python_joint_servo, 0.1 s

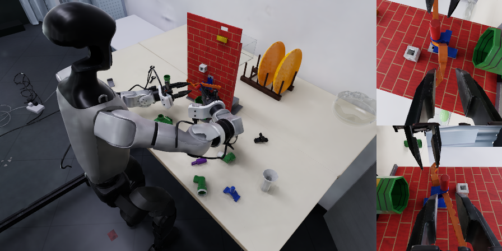R joints -66 -46 61 51 -44 -60 -36, 363 -33 141, 32 95 -2, 1 1 100, 21. L joints -20 27 -25 4 51 -9 16, 359 48 111, 84 -51 19, 5 -28 -96, 24. Camera -118 -534 683, 44 54 -72, 77 -64 0
right.servo_j([-1.153, -0.795, 1.072, 0.894, -0.760, -1.054, -0.635])
right.gripper.move(0.021)
left.servo_j([-0.343, 0.463, -0.442, 0.070, 0.895, -0.153, 0.275])
left.gripper.move(0.024)

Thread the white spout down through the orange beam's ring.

right.servo_j([-1.051, -1.025, 1.024, 0.617, -0.621, -0.970, -0.419])
right.gripper.move(0.060)
left.servo_j([-0.214, 0.529, -0.349, -0.050, 0.776, -0.160, 0.240])
left.gripper.move(0.025)
